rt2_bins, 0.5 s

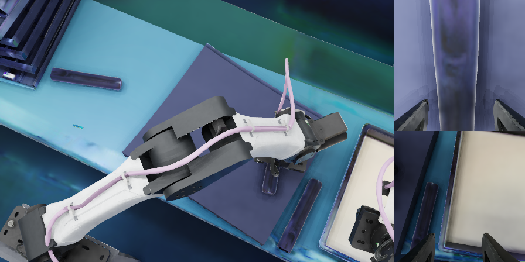R 290 -274 203, 51 8 -86, 14 -99 -1, 41. L 379 -81 58, 20 4 -98, 20 -98 0, 56. Camera 65 -25 959, 30 14 -94, 43 -90 0

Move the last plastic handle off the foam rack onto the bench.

0 128 128 128 128 128 128 138 128 128 128 128 128 128 96
